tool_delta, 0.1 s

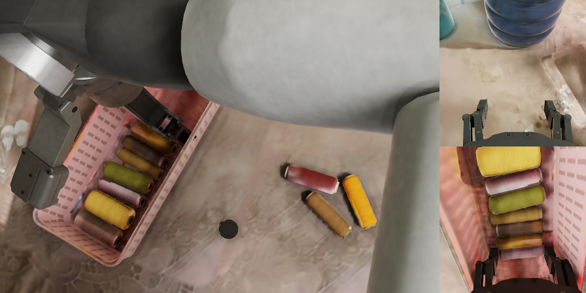R -204 670 191, 1 100 0, -81 0 59, 60. L -587 452 197, 45 60 67, 84 -1 -55, 72. Camera 692, -19 95 23, 98 20 0

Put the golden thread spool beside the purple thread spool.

R500500495500500500499 L500500500500500500501
